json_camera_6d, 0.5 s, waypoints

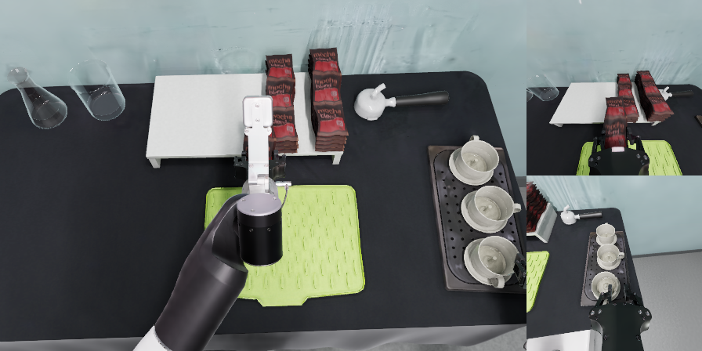R 470 153 754, 9 -36 93, 99 8 -7, 28. L -6 -33 803, -1 -43 91, 100 -4 -1, 52. Camera 862, -2 -44 -90
{"right": {"position": [0.470, 0.153, 0.754], "rotation": [0.046, -0.930, -0.364, 0.995, 0.076, -0.066], "gripper": 0.028}, "left": {"position": [-0.006, -0.033, 0.803], "rotation": [-0.036, -0.904, -0.425, 0.999, -0.035, -0.010], "gripper": 0.052}}

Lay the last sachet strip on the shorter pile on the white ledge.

{"right": {"position": [0.470, 0.153, 0.754], "rotation": [0.046, -0.930, -0.364, 0.995, 0.075, -0.065], "gripper": 0.028}, "left": {"position": [0.034, -0.163, 0.859], "rotation": [-0.026, -0.896, -0.443, 1.000, -0.025, -0.009], "gripper": 0.012}}
